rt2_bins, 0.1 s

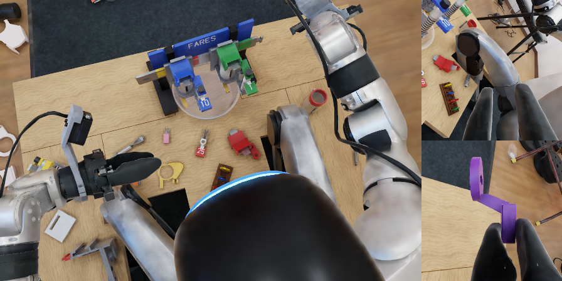R 399 -333 369, 58 -51 -64, -7 -81 58, 12. L 232 93 433, -6 -96 -28, -63 -18 76, 21. Camera 118 34 942, 21 -9 -97, -38 -92 0

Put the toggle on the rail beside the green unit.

0 124 134 123 141 133 126 255 128 128 128 128 128 128 189
